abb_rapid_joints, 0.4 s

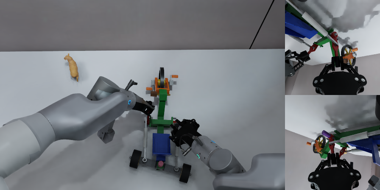R joints 98 35 -123 -114 -82 -12 40, 469 -21 109, 66 38 -65, -65 71 -25, 14. L joints -101 33 118 -82 71 -39 3, 530 65 120, 27 -45 -85, 69 71 -15, 13. Camera 110 81 1052, 44 0 -90, 1 -100 0
T_ROB_R: MoveAbsJ [97.8,35.5,-123.3,-113.8,-81.5,-12.1,39.8], vmax, fine, tool0;
T_ROB_R: g_MoveTo 14.1;
T_ROB_L: MoveAbsJ [-101.4,33.3,117.5,-82.1,71.2,-39.3,2.6], vmax, fine, tool0;
T_ROB_L: g_MoveTo 13.5;

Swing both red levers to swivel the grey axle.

T_ROB_R: MoveAbsJ [101.4,34.5,-120.0,-105.0,-71.1,-22.5,27.3], vmax, fine, tool0;
T_ROB_R: g_MoveTo 13.3;
T_ROB_L: MoveAbsJ [-101.4,40.6,118.2,-96.9,75.9,-29.0,-8.1], vmax, fine, tool0;
T_ROB_L: g_MoveTo 10.3;
